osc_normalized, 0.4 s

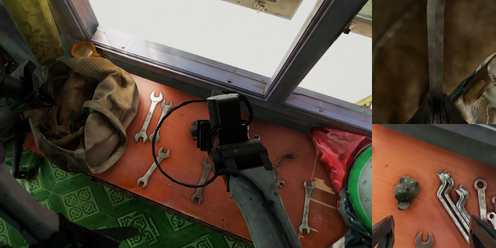R 381 -24 145, 50 17 -85, 34 -94 1, 67. L 312 454 89, 20 -39 -90, 62 -66 42, 9. Camera 147 -20 767, 33 12 -94, 34 -94 0

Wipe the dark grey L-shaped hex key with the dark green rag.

[0.002, 0.004, -0.001, -0.005, -0.002, 0.003, -0.38, -0.003, -0.001, 0.000, -0.001, 0.001, 0.003, 1.00]
